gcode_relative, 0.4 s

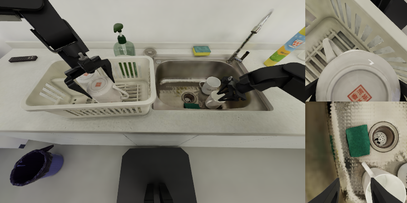R 497 -339 -18, 11 40 -91, 98 -19 3, 39. L 441 204 140, -30 -33 -89, -73 68 -1, 91. Base. Camera 220 24 413, 51 -1 -86, -2 -100 0

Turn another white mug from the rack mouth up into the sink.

T1 G91 G1 X-4.0 Y24.8 Z26.2 A9.6 B-3.1 C1.9 S44.6
T2 G91 G1 X-1.0 Y-1.5 Z55.9 A-0.1 B0.6 C-0.3 S49.8
